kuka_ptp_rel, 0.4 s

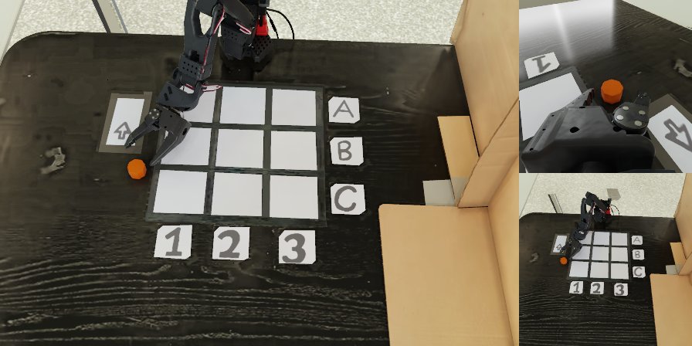R joints 25 32 31 -38 -86, 285 -142 34, 82 -38 -43, -42 -91 0, 51. Camera 767 82 803, -52 -2 -85, -10 99 3

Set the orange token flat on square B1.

PTP_REL {A1 0.09, A2 11.34, A3 -12.32, A4 1.22, A5 -0.60}
GRIP(50.2)
